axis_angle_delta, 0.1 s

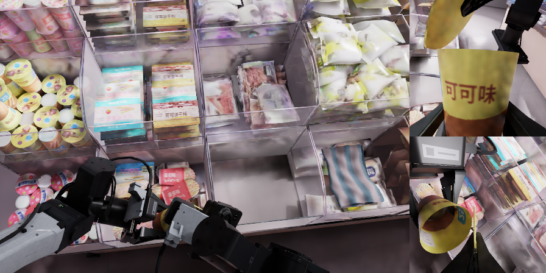R 194 -69 367, 63 44 -64, 77 -50 40, 2. L 188 -9 291, -20 -90 -38, -97 14 17, 53. Camera 77 -74 945, 43 -4 -90, -7 -100 1

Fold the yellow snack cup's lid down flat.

right position: 0.4 0.2 -1.3; rotation: -0.16 -0.27 -0.95 15.7; gripper: 0.0
left position: -0.3 -0.4 0.8; rotation: 0.25 0.81 0.53 19.6; gripper: 1.3
